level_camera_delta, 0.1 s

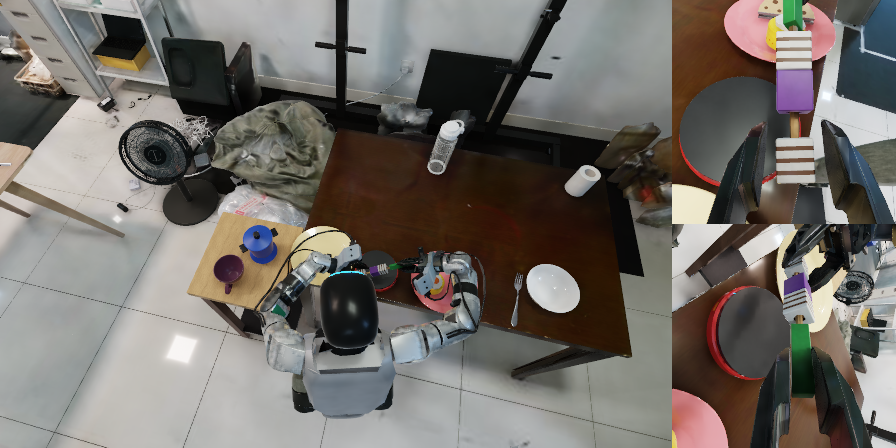R 194 1009 423, -83 53 16, -37 -74 56, 15. L 91 1054 418, 92 40 -6, 0 -15 -99, 38. Camera 1163, 0 87 49, 100 0 0

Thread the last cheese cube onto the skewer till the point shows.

R500500500500500500485 L485507500500499501501
